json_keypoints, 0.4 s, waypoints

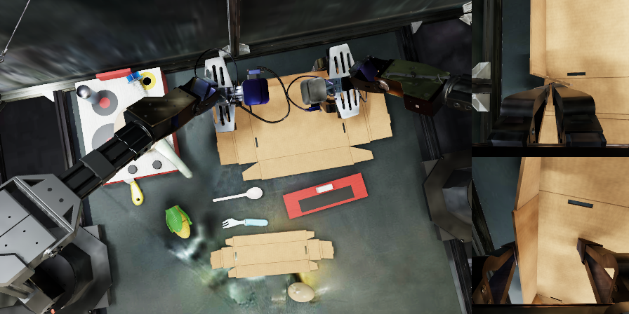R 316 -183 24, 25 29 -92, -96 -6 -28, 63. L 326 7 41, 21 -50 -84, -97 2 -26, 0. Camera 131 54 767, 7 -2 -100, -19 -98 0
{"right": {"points": [285.6, -217.1, 134.9, 355.5, -180.1, 35.7, 276.6, -185.3, 12.4]}, "left": {"points": [300.7, 66.7, 141.9, 316.6, 7.1, 38.6, 335.9, 6.7, 43.7]}}

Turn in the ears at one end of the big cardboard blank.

{"right": {"points": [278.2, -225.5, 115.9, 343.0, -193.5, 11.3, 262.1, -201.1, -7.8]}, "left": {"points": [295.8, 66.7, 136.4, 310.3, 7.9, 32.3, 329.7, 7.3, 37.2]}}
